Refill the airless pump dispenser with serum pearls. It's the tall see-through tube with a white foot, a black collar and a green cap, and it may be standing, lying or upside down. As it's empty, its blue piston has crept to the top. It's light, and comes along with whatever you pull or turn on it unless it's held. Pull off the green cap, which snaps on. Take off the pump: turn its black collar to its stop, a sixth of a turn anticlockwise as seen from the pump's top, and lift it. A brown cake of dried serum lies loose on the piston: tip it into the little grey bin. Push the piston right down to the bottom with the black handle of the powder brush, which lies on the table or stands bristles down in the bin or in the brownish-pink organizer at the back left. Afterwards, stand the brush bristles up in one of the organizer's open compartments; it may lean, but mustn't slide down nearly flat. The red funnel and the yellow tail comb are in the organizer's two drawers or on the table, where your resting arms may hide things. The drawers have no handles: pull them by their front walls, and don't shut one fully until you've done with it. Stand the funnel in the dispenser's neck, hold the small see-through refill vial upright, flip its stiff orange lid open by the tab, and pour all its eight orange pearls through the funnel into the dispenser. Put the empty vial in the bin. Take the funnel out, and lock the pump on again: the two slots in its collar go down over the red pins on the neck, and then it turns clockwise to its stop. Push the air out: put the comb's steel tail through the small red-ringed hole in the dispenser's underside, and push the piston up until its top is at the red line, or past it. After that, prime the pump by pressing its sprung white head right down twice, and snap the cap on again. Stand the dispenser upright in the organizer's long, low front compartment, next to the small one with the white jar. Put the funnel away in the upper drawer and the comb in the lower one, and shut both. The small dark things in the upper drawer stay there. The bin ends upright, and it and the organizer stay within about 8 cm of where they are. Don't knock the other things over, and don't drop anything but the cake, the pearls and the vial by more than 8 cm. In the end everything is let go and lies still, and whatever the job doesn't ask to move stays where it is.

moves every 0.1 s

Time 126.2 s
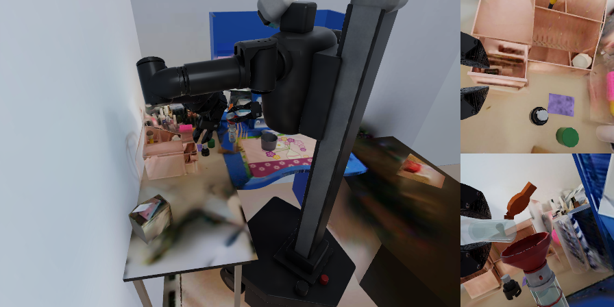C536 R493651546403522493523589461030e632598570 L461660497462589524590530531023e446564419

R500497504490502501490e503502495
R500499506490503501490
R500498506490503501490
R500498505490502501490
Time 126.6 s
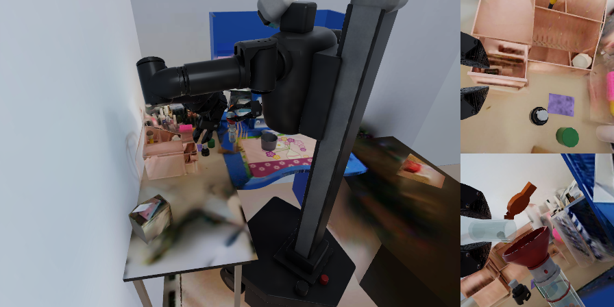C536 R493650547402519493520583447030e633599569 L461660497462589524590530531023e446564419

R500497505490502502490
R500499506491502501490
R500500504495501500490
R500500502
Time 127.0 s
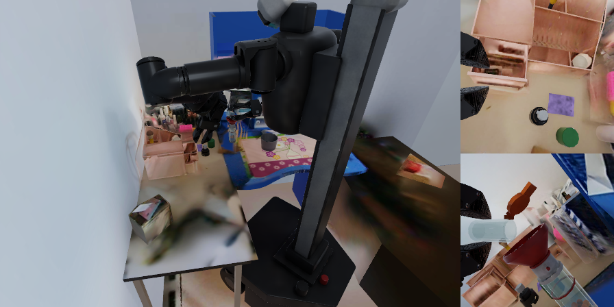C536 R493649549402517493518577439030e634598569 L461660497462589524590530531023e446564419

hold
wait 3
R506489500507499498490 L498508503
R512477499514498497490 L496515507500499500500
R522488495527493495490 L496518506
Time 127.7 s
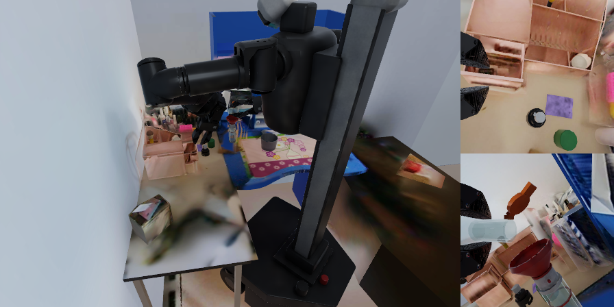C536 R497645549403522494522585453030e636592572 L459663499461589524590530531023e446565421

R531510493537490492490 L497517503
R537522493539488490490 L496515502
R537521491538486490490 L497514502
R537521494537485491490 L498509501
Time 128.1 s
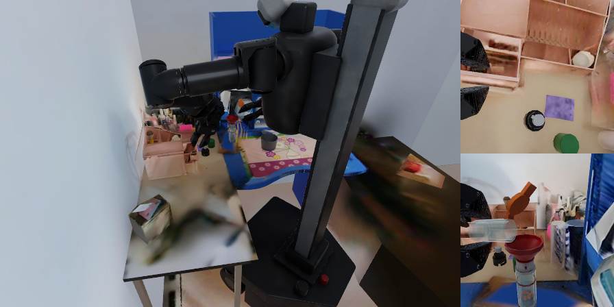C536 R511652547407537494536592512030e640582574 L457668500461589524590530532023e446567423

R537522494537484491490 L501504499
R537523495537482490490 L501502499
R537522495536481490490 L502501499
R537522496535479490490 L502501499
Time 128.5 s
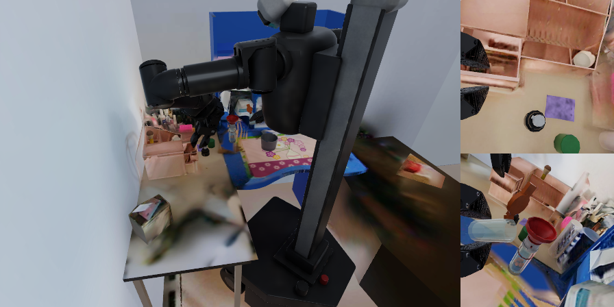C536 R526661545415553494535565568030e643574576 L457669500461589524590530532023e446568424

R537522496534478490490 L502501499
R535520498532478491490 L502501499
R534519497530477491490 L502501499
R529516497526479492490
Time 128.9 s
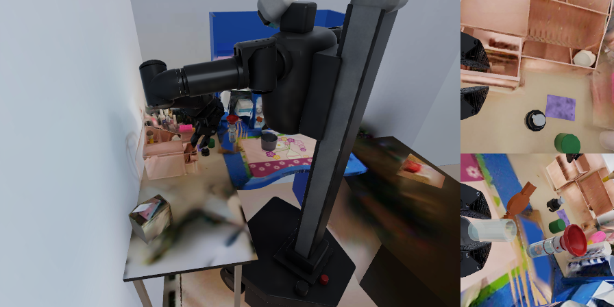C536 R541670544425566495512522597030e643566578 L457669500462589524590530531023e446568424

R524512498522481494490
R517508498515485496490
R513507498511489496490
R506503498506495498490 L502500500500500500488
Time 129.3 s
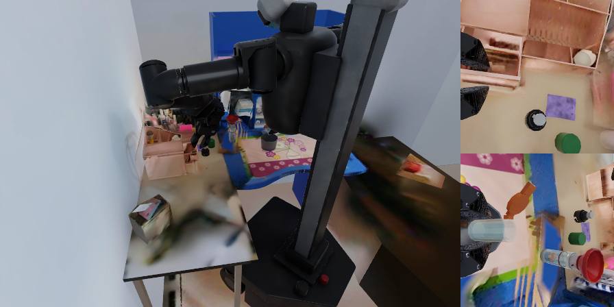C536 R548674543431572495493500600030e643563579 L458669500461589524590530531022e446568424

R499498500 L503498500500500500488
R498498500 L509499501500500500490
R499498500 L513499503
R499498500 L522500506
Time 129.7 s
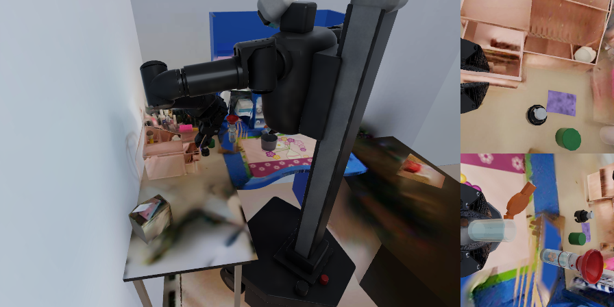C536 R548674543431572496493499600030e643563579 L461669501461589524590531532012e446569426

R499499499 L527500507
R498499499 L528500507
R498499499 L525500506
L518500505
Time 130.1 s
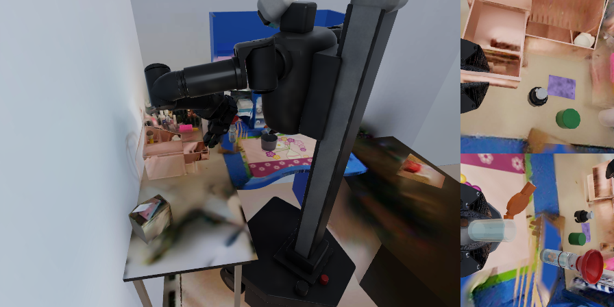C536 R548674543431572496493500600030e643563578 L471669503461589524590531532011e446572432

L514500504
L507499503
L503499502
hold
